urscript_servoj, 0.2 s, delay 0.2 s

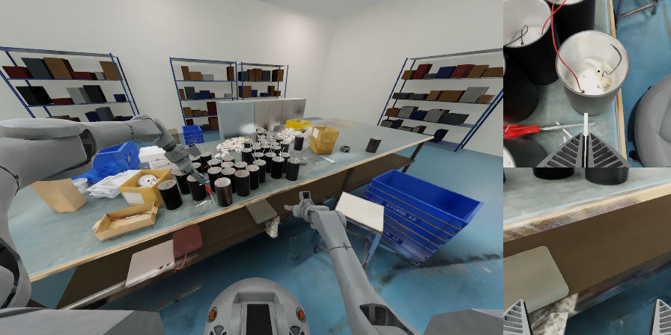R joints -68 0 1 -102 -1 -53 -1, 512 -243 -3, 77 -3 -64, -3 -100 1, 118. L joints -21 48 101 -54 -38 24 -69, 518 294 182, 17 -39 -91, -91 -42 1, 2. Base. Camera -114 23 640, 86 0 -50, 0 -100 0
servoj([-1.1945, 0.0074, 0.0126, -1.7842, -0.0090, -0.9316, -0.0199]) # right
rq_move(3) # right
servoj([-0.3752, 0.8368, 1.7675, -0.9511, -0.6705, 0.4194, -1.2036]) # left
rq_move(251) # left
set_base([0.000, 0.000, 0.0000])

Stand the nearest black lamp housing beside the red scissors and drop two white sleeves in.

servoj([-0.3997, 0.8181, 1.7676, -0.8995, -0.6569, 0.3804, -1.2586]) # left
rq_move(255) # left
set_base([0.000, 0.000, -0.0001])
